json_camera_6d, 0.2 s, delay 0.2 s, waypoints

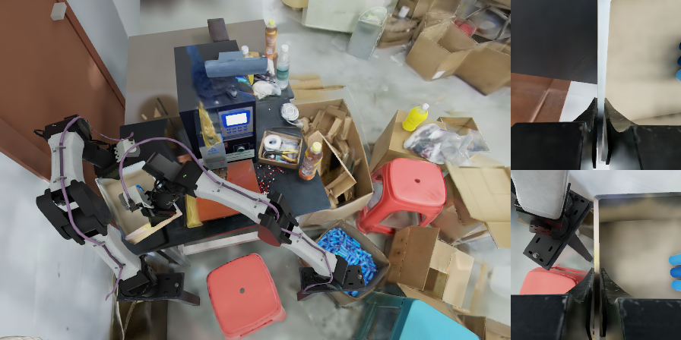R -309 158 792, -68 70 21, -57 -69 45, 5. L -470 19 905, 33 37 87, 42 77 -49, 5. Camera 951, -1 -50 -87
{"right": {"position": [-0.309, 0.158, 0.792], "rotation": [-0.459, -0.190, -0.868, -0.571, -0.686, 0.452], "gripper": 0.005}, "left": {"position": [-0.470, 0.019, 0.905], "rotation": [0.847, -0.523, -0.099, 0.417, 0.768, -0.485], "gripper": 0.005}}

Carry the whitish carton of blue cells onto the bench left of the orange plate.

{"right": {"position": [-0.342, 0.178, 0.835], "rotation": [-0.447, -0.198, -0.873, -0.523, -0.733, 0.434], "gripper": 0.000}, "left": {"position": [-0.476, 0.024, 0.944], "rotation": [0.873, -0.470, -0.131, 0.359, 0.801, -0.479], "gripper": 0.000}}
